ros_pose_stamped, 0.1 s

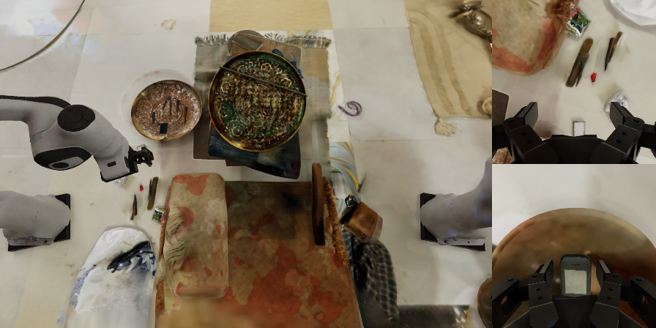R -261 -845 32, 0 -1 -100, 42 -91 1, 51. L 140 350 183, 0 0 -100, -34 94 0, 85. Camera -154 -23 1017, 34 1 -94, 0 -100 -1
right_pose: {position: {x: -0.2614, y: -0.8446, z: 0.0320}, orientation: {x: 0.977, y: 0.214, z: -0.001, w: 0.003}}
right_gripper: {position: 0.0512}
left_pose: {position: {x: 0.1404, y: 0.3499, z: 0.1832}, orientation: {x: -0.171, y: 0.985, z: 0.001, w: 0.001}}
left_gripper: {position: 0.0847}

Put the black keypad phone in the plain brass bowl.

right_pose: {position: {x: -0.2600, y: -0.8457, z: 0.0313}, orientation: {x: 0.976, y: 0.216, z: 0.000, w: 0.000}}
left_pose: {position: {x: 0.1404, y: 0.3498, z: 0.1833}, orientation: {x: -0.171, y: 0.985, z: 0.001, w: 0.001}}
left_gripper: {position: 0.0849}
